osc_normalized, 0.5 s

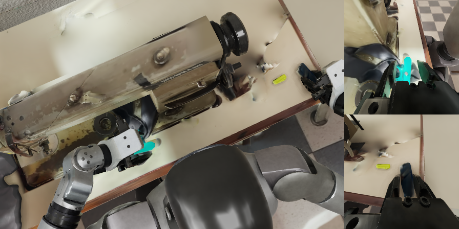R 162 -354 16, 76 17 -63, 20 -98 -2, 26. L 150 73 35, 0 -74 -67, -100 0 0, 44. Camera 30 52 912, 18 -7 -98, -36 -93 0

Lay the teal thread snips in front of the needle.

[0.004, 0.002, -0.006, -0.005, 0.009, -0.009, 0.00, 0.000, 0.000, 0.000, 0.000, 0.000, 0.000, -0.10]
